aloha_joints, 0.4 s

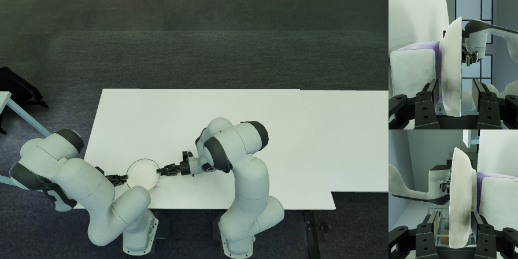R joints 22 27 6 -150 105 92 -132, 232 155 96, -21 98 2, -1 2 -100, 40. L joints 46 31 19 -143 -40 78 47, 197 334 86, 21 -98 0, 0 0 100, 40. Camera -88 -39 1172, 48 2 -88, 3 -100 0
[0.801, 0.541, 0.332, -2.491, -0.702, 1.363, 0.828, 0.47, 0.388, 0.467, 0.105, -2.613, 1.839, 1.612, -2.301, 0.47]

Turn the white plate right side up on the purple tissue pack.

[0.836, 0.530, 0.373, -2.412, -0.636, 1.320, 0.797, 0.47, 0.342, 0.389, 0.041, -2.670, 1.736, 1.645, -2.278, 0.47]
